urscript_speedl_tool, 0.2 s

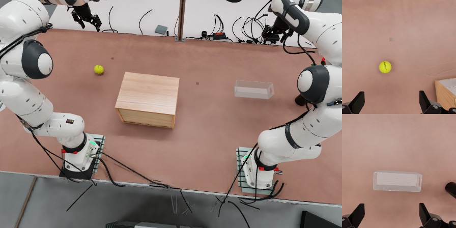R 578 763 823, 7 100 -6, 100 -7 -1, 89. L -445 776 922, 0 100 5, 96 2 -27, 89. Camera 1166, 2 90 44, 100 -2 0

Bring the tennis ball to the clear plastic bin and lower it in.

speedl(in_tool([0.000, 0.000, 0.000, 0.00, 0.00, 0.00]), a=5) # right
rq_move(0) # right
speedl(in_tool([0.015, -0.080, 0.320, 0.00, -0.04, 0.77]), a=5) # left
rq_move(0) # left
